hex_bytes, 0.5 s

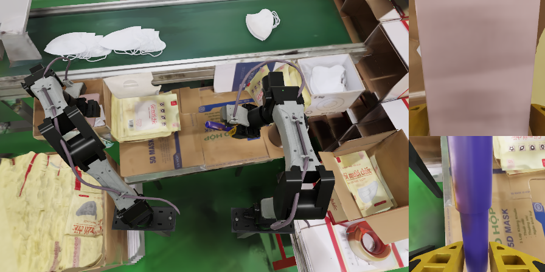R 85 766 367, -65 76 5, -5 -11 99, 18. L -431 864 464, 10 99 11, 99 -11 7, 80. Camera 967, 0 91 41, 100 0 0

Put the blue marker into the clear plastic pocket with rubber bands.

800800800800800800FFF7D37C79BD7F5811802974
